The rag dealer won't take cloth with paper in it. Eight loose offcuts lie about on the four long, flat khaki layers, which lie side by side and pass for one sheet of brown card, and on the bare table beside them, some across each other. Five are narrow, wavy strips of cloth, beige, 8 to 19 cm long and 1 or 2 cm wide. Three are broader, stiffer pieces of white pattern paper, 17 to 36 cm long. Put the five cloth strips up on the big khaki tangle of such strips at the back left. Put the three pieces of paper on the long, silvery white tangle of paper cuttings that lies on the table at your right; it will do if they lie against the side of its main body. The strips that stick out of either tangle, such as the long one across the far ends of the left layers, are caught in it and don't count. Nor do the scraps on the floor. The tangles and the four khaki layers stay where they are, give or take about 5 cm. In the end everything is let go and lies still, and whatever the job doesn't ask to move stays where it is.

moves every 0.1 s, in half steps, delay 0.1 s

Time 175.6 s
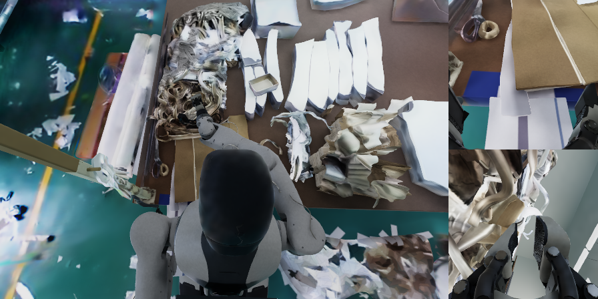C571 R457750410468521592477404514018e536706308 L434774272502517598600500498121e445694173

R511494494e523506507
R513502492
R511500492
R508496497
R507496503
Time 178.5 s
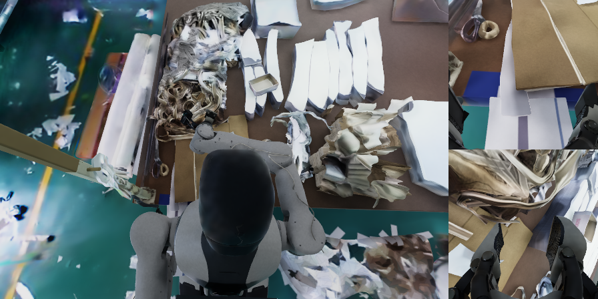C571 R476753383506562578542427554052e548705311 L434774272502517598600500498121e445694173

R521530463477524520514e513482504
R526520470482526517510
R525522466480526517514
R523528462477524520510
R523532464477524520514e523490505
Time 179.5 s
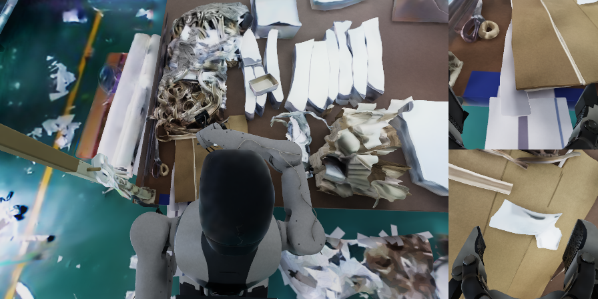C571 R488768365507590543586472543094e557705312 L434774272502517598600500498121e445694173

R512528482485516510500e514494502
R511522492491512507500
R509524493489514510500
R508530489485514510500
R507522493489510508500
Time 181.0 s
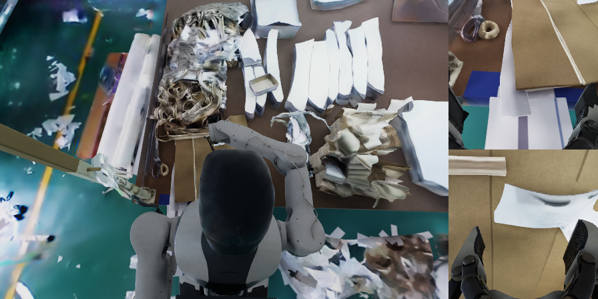C571 R491781359498598521597497522095e562711311 L434774272502517598600500498121e445694173

R500502498e502492502
Re502492502
hold
hold
hold
hold
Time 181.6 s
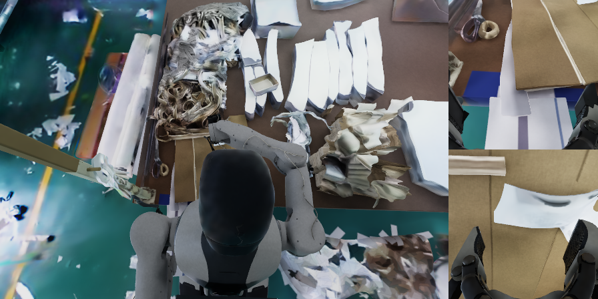C571 R491781359498598521597497522095e562711311 L434774272502517598600500498121e445694173

hold
hold
hold
R500506498
R500512498
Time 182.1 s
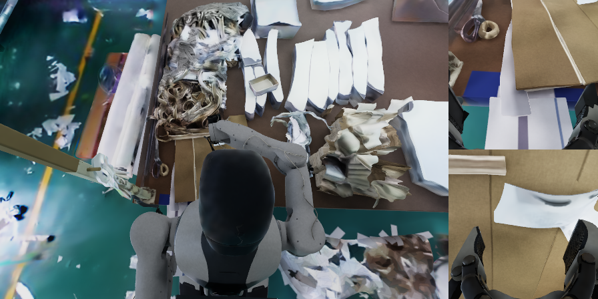C571 R491781359498598521597497522095e562711311 L434774272502517598600500498121e445694173

R500514498
R500516498500502502500
R500514498
R501514496
R502514500
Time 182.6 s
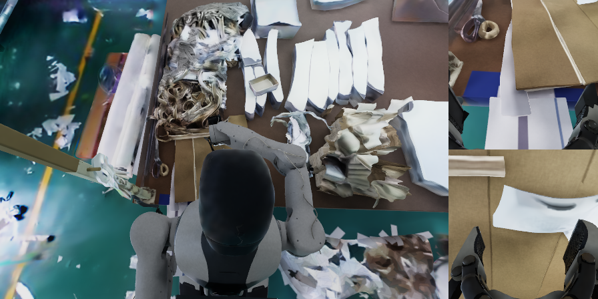C571 R491784359497598521598498522095e563712311 L434774272502517598600500498121e445694173

R500514500
R500514500e498498500
R500514498
R500512500
R500512500
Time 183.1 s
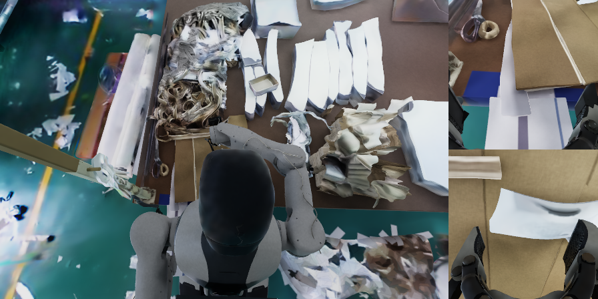C571 R491787359497598521598498521095e562713311 L434774272502517598600500498121e445694173

R499514496
R499516496
R500514498
R500500500
R500500500
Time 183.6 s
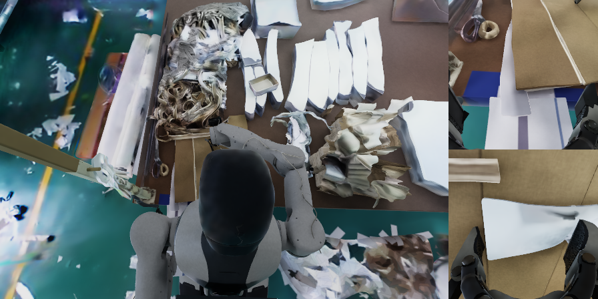C571 R491789359497598521598498521096e562714310 L434774272502517598600500498121e445694173

hold
hold
R500498498500500500460
R500494498500500500460
R500494498500500500460
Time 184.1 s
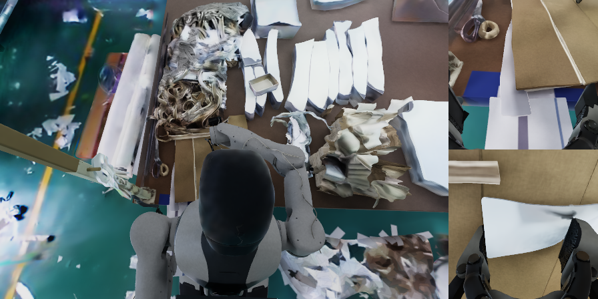C571 R491788360497598522598498521075e562714311 L434774272502517598600500498121e445694173

R501498496498500500460
R501500496498500500460
R499502494498500500460
R499502494498500500460
R499502494498500500460
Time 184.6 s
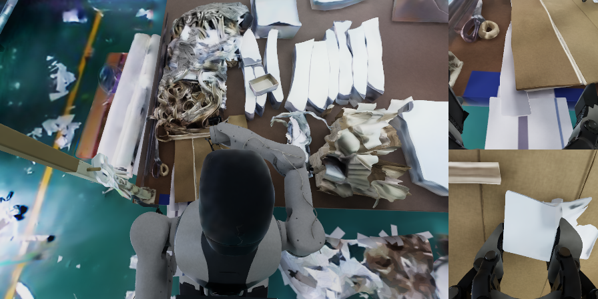C571 R491787360497598522598498521044e562714311 L434774272502517598600500498121e445694173

R499502496500500500460
hold
hold
hold
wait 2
R504472501
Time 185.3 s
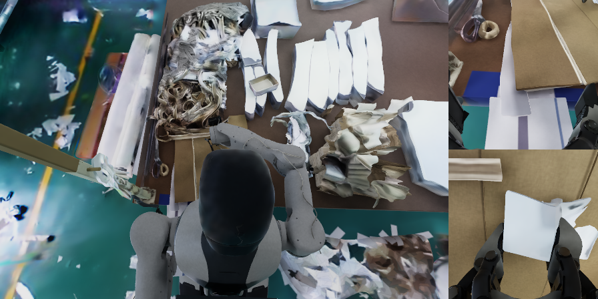C571 R491788359497598522598499521043e563713311 L434774272502517598600500498121e445694173

R508444501
R513406506
R516386510
R534382511502490500490
R552390511500478498490
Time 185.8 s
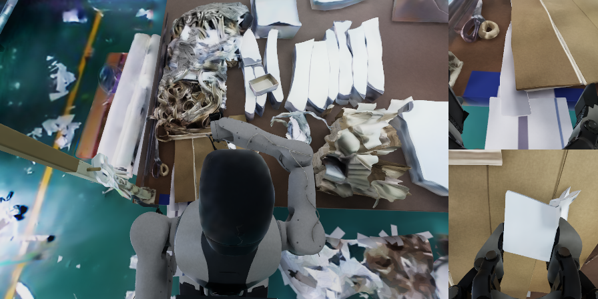C571 R494771357497598519597498523043e568703312 L434774272502517598600500498121e445694173

R574402511499470496490e565404490
R583410512499466496490e568404482
R587418516503470493490
R579426513501474496490
R568442506499476496490
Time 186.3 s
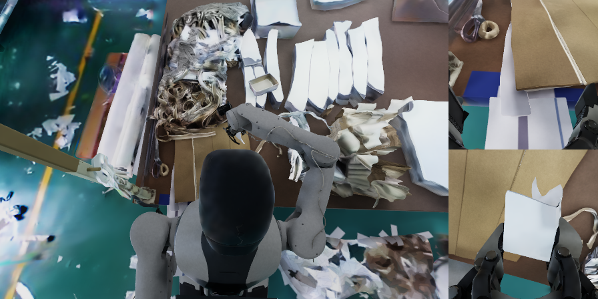C571 R511750358495599515587496550043e582684309 L434774272502517598600500498121e445694173

R562450507500478498490e538446472
R561460505500478498490e536444470
R570462510501480496490
R572472506499480496490
R569478504498480498490
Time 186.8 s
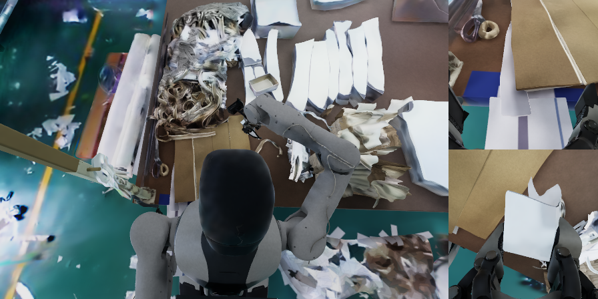C571 R527740358495599511574496568043e592675303 L434774272502517598600500498121e445694173

R572486506500480498490e534468469
R572490506499480496490e530462467
R576490505499480494490
R573492503499480496490
R574494505500480498490
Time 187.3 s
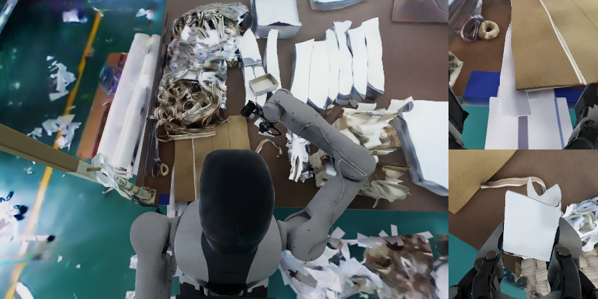C571 R544739358496600507558496581043e600671296 L434774272502517598600500498121e445694173

R573494503498480498490e522476471
R573494503500480498490e518468469
R576490507501480496490
R574492505499478496490
R573494503497480496490
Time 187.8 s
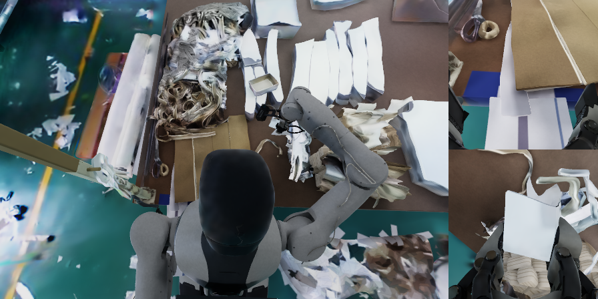C571 R562739358497600504539497592043e606668290 L434774272502517598600500498121e445694173

R571494504499480496490e511482478
R572494506500480498490e507476477
R576492505499480496490
R573494503499480496490
R568506492499482496490
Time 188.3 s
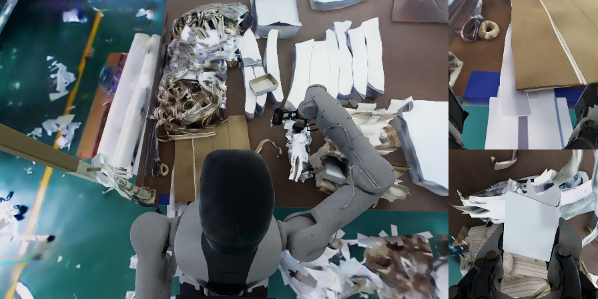C571 R580739358499600501519499598043e611668285 L434774272502517598600500498121e445694173

R562516483500486498490e549572477
R538532468500492500490e551574472
R516548459499498506490
R504552455
R500550460
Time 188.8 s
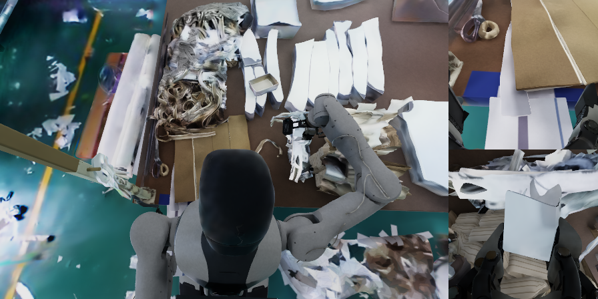C571 R591746351501600500511500599043e619678279 L434774272502517598600500498121e445694173

R498530474e509496480
R499526480e506486485
R504524485
R501528482
R500520488
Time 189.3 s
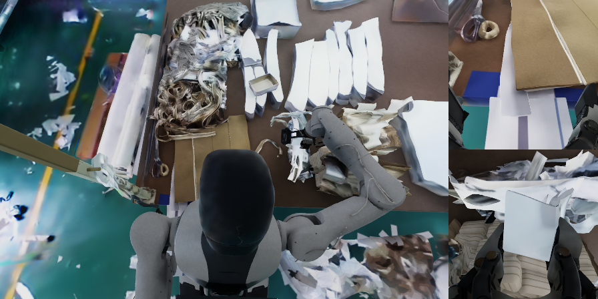C571 R590756345501600500511500599043e623680275 L434774272502517598600500498121e445694173

R499518490e501490494
R499516494e499486496
R501512496
R500508498
R499508496
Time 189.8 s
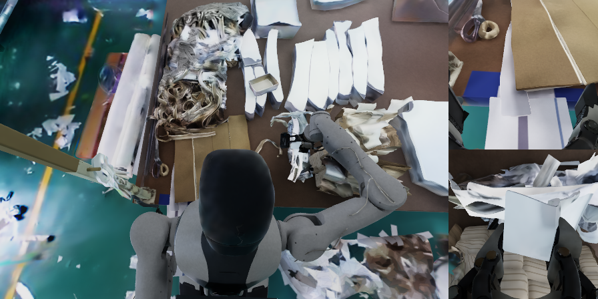C571 R590761342501600500511500599043e623680273 L434774272502517598600500498121e445694173

R501510496
R499510496
R500508498e498490498
Re498488500
R503496504
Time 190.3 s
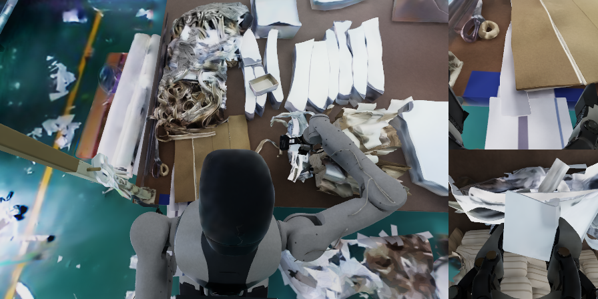C571 R590764340500600499511501599043e624680273 L434774272502517598600500498121e445694173

R499494504
R499496504
R499496504
R501496504
R501496504
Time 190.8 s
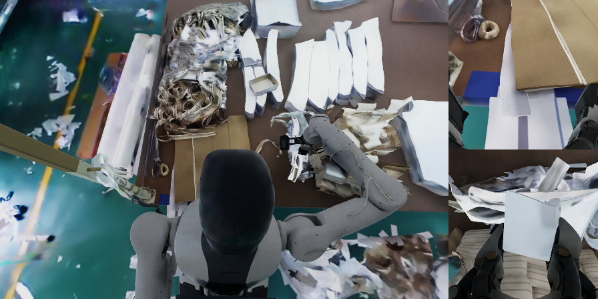C571 R590763340501600500511500599042e623680273 L434774272502517598600500498121e445694173

hold
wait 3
R502504498
R503508493
R504512489
R504514489
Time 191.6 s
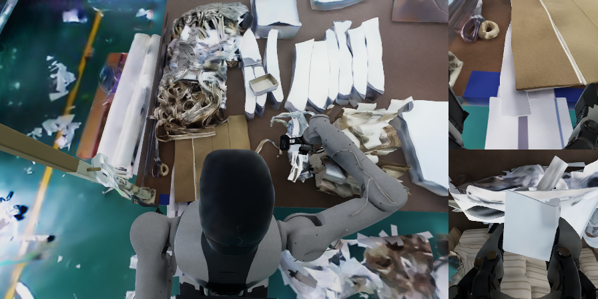C571 R591764341501600501511499599042e624680272 L434774272502517598600500498121e445694173

R504514489
R503510492
R501508494500500500529
R501504496500500500529
R499504496498500500525
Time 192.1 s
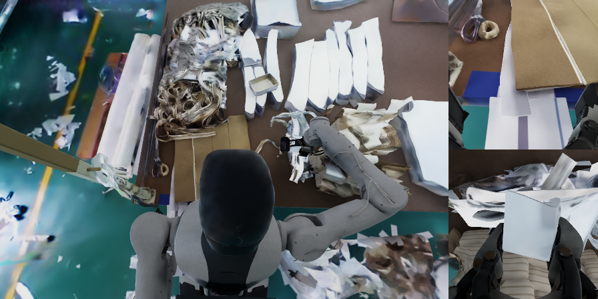C571 R592765339501600501510499599055e624681271 L434774272502517598600500498121e445694173

R499502496498502500507
R499502496
hold
hold
hold
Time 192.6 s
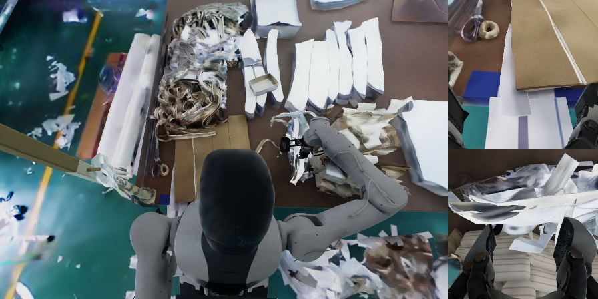C571 R591766339501600500511500599070e624681271 L434774272502517598600500498121e445694173

hold
hold
hold
hold
hold
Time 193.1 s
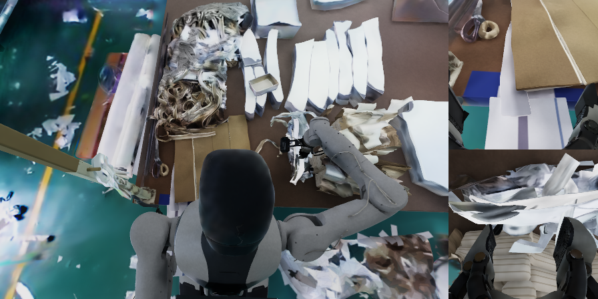C571 R591766339501600500511500599070e624681271 L434774272502517598600500498121e445694173

hold
hold
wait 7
R492476503500486500500
R484454504500474502500
R468444515502470502500
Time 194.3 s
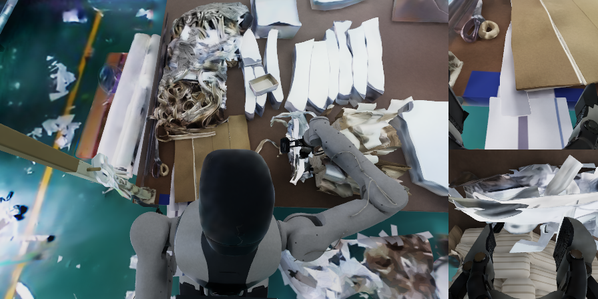C571 R591763338501600499505501600070e623678272 L434774272502517598600500498121e445694173

R460446516504470499500
R450470519502466498500
R456482519501464492500e403380544
R454502519501464492493e430442545
R450522517501466496493
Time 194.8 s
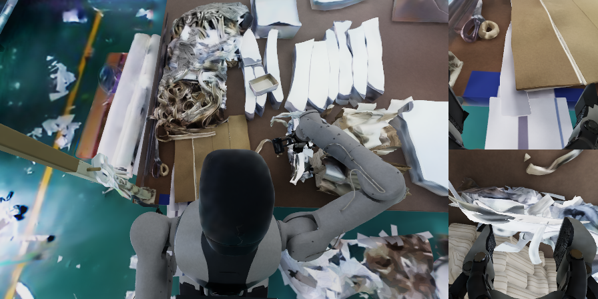C571 R578757342499600500477499597069e610659279 L434774272502517598600500498121e445694173

R445536514500468498491
R441536513498466500495e464510546
R441536513498466500493e456506545
R444534516500468498500
R443536514500468500494
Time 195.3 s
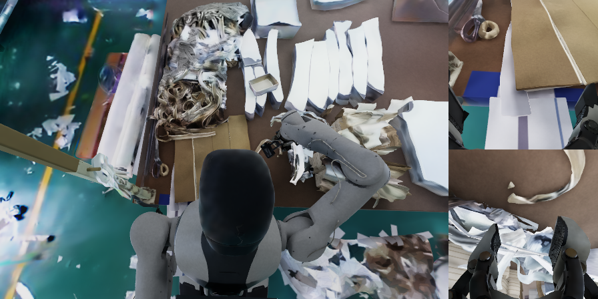C571 R564765346500600501450499586058e601660289 L434774272502517598600500498121e445694173

R441536513500468500500
R443538512498468500494e441504541
R443538512498468500495e429496541
R473524510499480496500
R477524505500484498500
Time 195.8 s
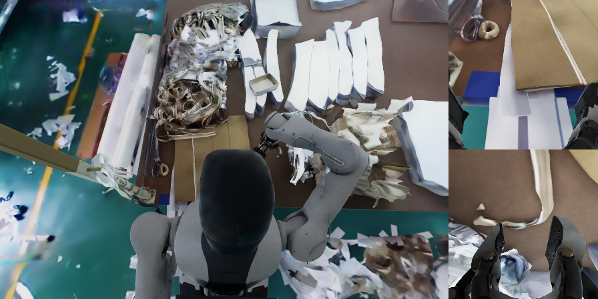C571 R551773350499600500428499570050e590663299 L434774272502517598600500498121e445694173

R477528507500482500500e454498519
R472528504500480500500e442492521
R489518506501486496500
R491514507500490498500
R493518505500490500500e467498509
